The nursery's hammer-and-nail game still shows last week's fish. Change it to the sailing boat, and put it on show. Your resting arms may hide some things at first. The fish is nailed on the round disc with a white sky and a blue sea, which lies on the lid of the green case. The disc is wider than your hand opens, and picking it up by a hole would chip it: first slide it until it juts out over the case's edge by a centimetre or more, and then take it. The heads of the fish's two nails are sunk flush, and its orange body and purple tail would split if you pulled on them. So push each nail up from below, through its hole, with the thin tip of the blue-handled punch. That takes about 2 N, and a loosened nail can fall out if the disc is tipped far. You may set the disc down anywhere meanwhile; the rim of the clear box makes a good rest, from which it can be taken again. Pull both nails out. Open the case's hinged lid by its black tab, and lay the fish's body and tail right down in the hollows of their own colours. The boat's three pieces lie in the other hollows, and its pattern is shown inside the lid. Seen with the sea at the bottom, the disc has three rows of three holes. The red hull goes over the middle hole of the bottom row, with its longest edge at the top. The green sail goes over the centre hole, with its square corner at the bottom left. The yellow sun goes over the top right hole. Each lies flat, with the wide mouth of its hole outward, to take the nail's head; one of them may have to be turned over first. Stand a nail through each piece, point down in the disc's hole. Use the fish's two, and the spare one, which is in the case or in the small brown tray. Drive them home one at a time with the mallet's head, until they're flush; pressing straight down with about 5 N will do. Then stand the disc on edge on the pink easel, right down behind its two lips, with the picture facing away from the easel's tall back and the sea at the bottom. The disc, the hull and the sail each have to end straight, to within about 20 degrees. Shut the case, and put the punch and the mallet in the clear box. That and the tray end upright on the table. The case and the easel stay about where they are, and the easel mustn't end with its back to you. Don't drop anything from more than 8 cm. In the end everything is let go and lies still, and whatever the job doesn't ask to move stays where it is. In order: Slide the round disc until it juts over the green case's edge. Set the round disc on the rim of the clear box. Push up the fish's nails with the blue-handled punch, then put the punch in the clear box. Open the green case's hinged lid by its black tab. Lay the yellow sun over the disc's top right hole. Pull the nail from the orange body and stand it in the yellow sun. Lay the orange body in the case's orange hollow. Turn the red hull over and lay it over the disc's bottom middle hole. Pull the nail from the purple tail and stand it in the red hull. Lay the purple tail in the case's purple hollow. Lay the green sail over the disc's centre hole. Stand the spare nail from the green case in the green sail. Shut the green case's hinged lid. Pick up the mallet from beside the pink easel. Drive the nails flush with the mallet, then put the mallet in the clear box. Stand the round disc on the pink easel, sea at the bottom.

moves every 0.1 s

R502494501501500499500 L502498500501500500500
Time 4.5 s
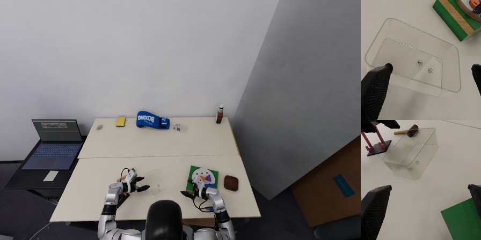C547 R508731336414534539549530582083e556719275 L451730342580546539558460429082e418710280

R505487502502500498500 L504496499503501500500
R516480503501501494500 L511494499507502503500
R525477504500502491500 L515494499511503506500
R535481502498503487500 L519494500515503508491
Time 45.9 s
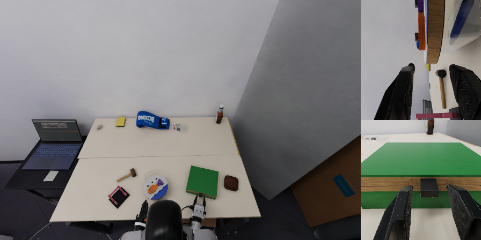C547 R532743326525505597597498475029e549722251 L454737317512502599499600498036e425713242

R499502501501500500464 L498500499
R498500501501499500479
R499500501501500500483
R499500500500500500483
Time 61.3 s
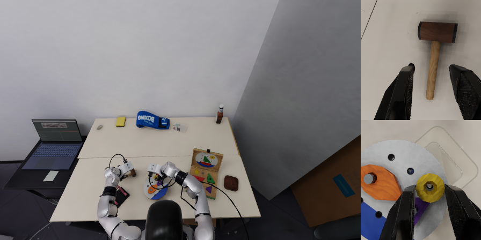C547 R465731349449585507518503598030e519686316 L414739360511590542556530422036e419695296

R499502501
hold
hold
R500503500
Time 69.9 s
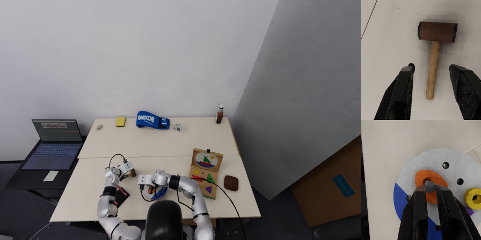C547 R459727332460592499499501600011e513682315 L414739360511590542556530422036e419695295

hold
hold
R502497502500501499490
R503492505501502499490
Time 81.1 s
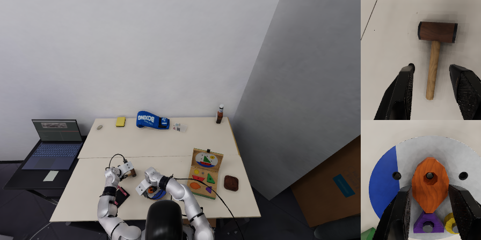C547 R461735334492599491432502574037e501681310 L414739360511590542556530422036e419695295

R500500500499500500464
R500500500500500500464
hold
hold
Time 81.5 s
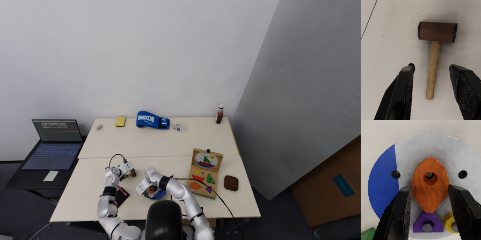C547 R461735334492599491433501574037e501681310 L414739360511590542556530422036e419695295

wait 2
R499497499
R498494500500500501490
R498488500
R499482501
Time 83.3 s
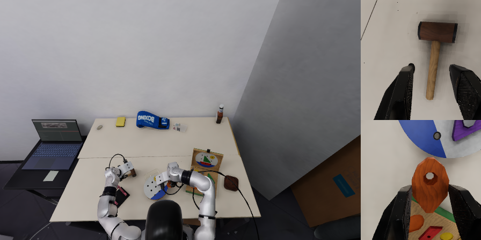C547 R491726338491599494471503596037e529669315 L414739360511590542556530422036e419695295

R532506503500515501490
R531507503500515500490
R533508503501516500490
R531507504501515500490
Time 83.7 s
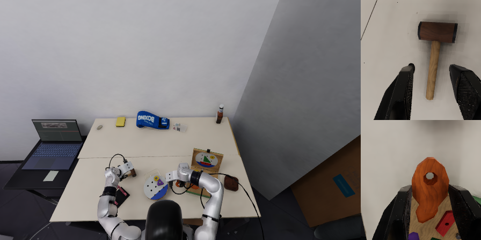C547 R504729339490599496491503600037e538671313 L414739360511590542556530422036e419695295

R531507504501514501490
R532507505501515501490
R532507506501515501490
R527507504501513500490
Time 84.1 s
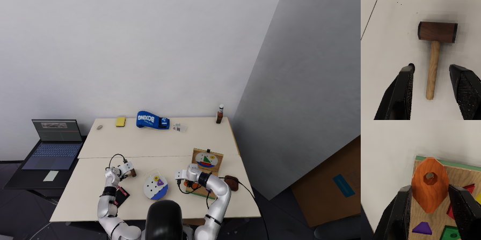C547 R516732340490599498509503600037e546672310 L414739360511590542556530422036e419695295

R523507504502512500490
R521507504502511500490
R517506503501508501490
R510502503501505501490
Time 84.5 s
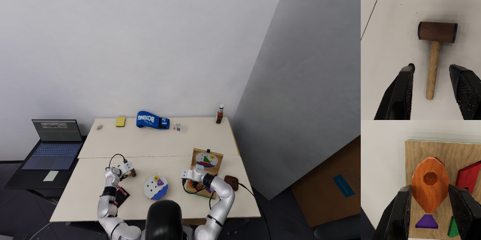C547 R523735340490600499521503598037e550674308 L414739360511590542556530422036e419695295

R506504503501504501490
R504506502501503501490
R504507502501503501490
R503505503
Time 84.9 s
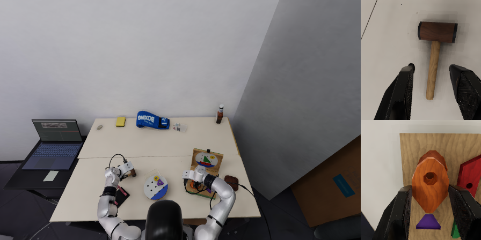C547 R525738340490600499524503597037e551675308 L414739360511590542556530422036e419695295

R503505503502502501490
R502503503
R501502503
R499502503
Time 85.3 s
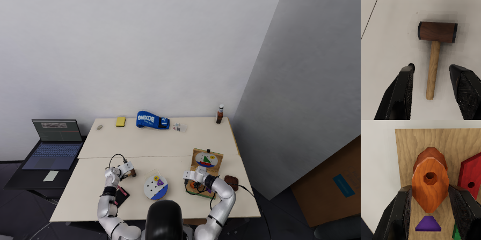C547 R526739340491600500525503597037e551676307 L414739360511590542556530422036e419695295

R499502503
R498500503
R498499503
R498499502
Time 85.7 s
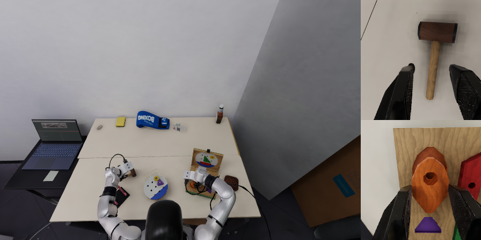C547 R526740341490600500525503597037e551677307 L414739360511590542556530422036e419695295

R498499502
R498498502
R498498502
R498499501
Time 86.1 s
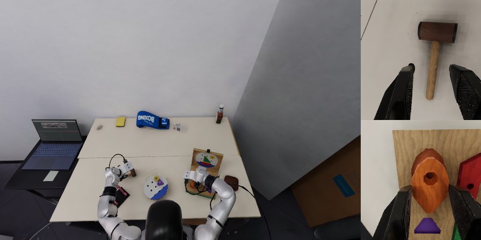C547 R526740341490599501525502597037e551677307 L414739360511590542556530422036e419695295

hold
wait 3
R499502500
R498504499
R498506499
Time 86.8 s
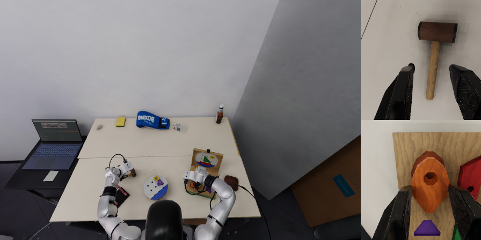C547 R525741341489599501525502597037e551677308 L414739360511590542556530422036e419695295

R498507499
R499506499
R499503500
R500501501
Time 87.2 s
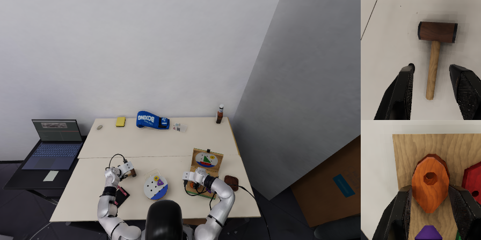C547 R525742341489599501525502597037e551678308 L414739360511590542556530422036e419695295

hold
hold
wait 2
R500502500
R500503500
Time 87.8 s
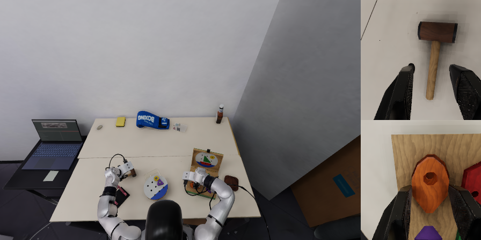C547 R525743341490599501525502597037e551678308 L414739360511590542556530422036e419695295

R500503501
R500502501
R500502501
hold
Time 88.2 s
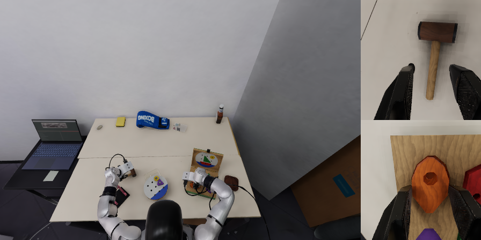C547 R525744341489599501525502597037e551679308 L414739360511590542556530422036e419695295

hold
hold
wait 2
R500500500500501500514
R500500500500501500513
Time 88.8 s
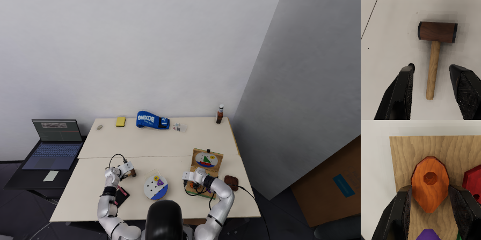C547 R525744341489599501525502597043e550679308 L414739360511590542556530422036e419695295

R500500500500501500511
hold
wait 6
R500496501 L501498498500500497500
R500492501501499500500 L502496497500500495500
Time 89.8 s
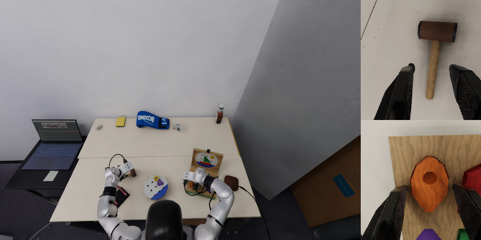C547 R525743341489599501526502597049e551679308 L414738360511590542556529422036e418695295

R501484503501500501500 L508491494500499489500
R502478504501501501500 L514488492500499484500
R503478506502501506500 L518485489500499479500
R504480506502501510500 L521484489501500476500
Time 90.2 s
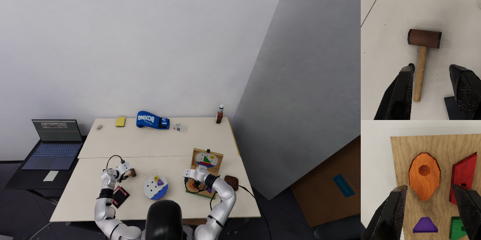C547 R526737343486599503528501596049e552676307 L418735357527587542561518423036e416695292

R504486511504500516493 L522483489501500475500
R502491515506499520493 L523482489502500475500
R499495517507499522491 L523483488501500475500
R497495518507498523495 L525483487501500474500
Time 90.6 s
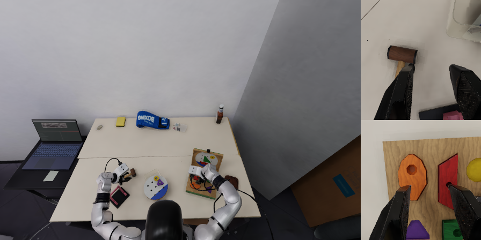C547 R527736347464593507528503596039e557678303 L425731352549576542565500424036e414696288

R496496518508498524500 L524483488501500474500
R500496518509499524500 L523482487502500474500
R502499516508500521500 L521481488502500475500
R502502514507500517500 L521481487502500475500
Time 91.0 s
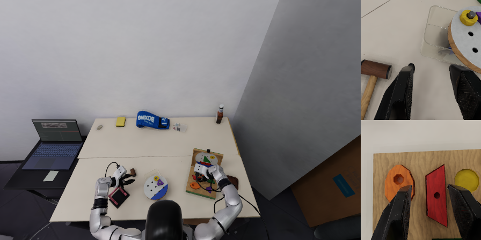C547 R528738351442581513527504596038e559684301 L432728347569559543563482424036e413700283

R500503509505499511500 L520481487502500475500
R500501506504499506500 L519481486502500474500
R500499503503499503500 L519480487502500474500
R499498501 L518480487501500475500
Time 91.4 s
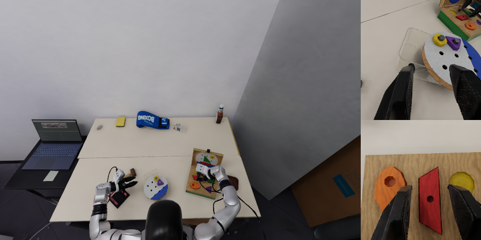C547 R528739353437576516526502597038e558687302 L438723343582536544556465425036e413704278

R499498501 L517481486501500475500
R499498500 L516481485501500475500
R500498500 L516482485502500475500
L515481485502500475500
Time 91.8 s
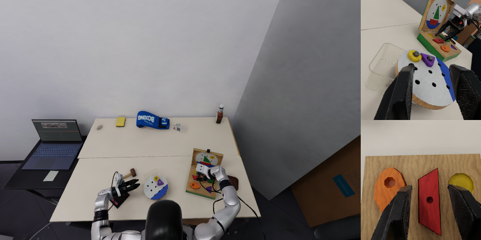C547 R528739353436575516526501597038e558687302 L444719338589511545544451425036e415709273

L514482485502500476500e505511484
L513483485501500476500e505511484
L514483485501501476500
L516485484501501475500
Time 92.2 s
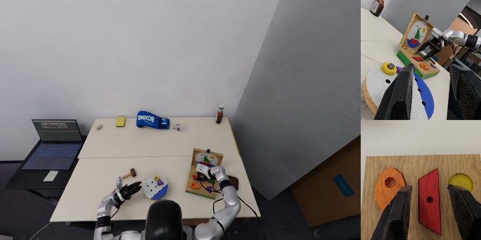C547 R528739353436575516526501597038e558687302 L449714333588486545529441425036e418714268

L515485483501501475500
L514486483500501475500
L509489489500501484500
L508490490500501486500
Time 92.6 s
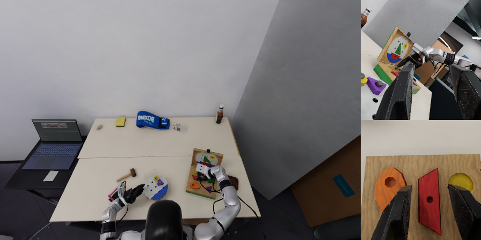C547 R528739353436575516526501597038e558687301 L453711328583465544514436424036e422719264

L507491489500501486500
L508491488500501484500
L505494492500501489500
L504495493500501491500
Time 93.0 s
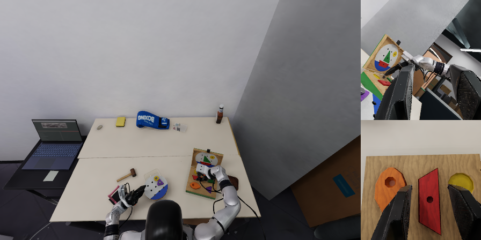C547 R528739353436575516526501597038e558687301 L455708326577454544505435424036e425721261

L505496493499501491500
L506495491499501489500
L506494491500501489500
L505496493500501492500
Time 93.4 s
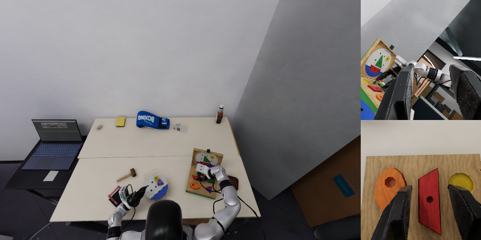C547 R528739353436575516526501597038e558687301 L456707324572447544498435424036e428723260

L503496495500500493500
L502496495500500493500
L502497496499500494500
L502498497499501497500
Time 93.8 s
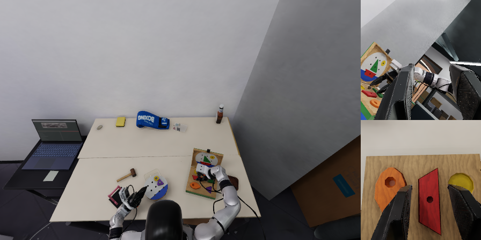C547 R528739353436575516526501597038e558687301 L457706324569443544496436423036e429723259

L502500497
L502500497
L502500497
L502500497
L501500497
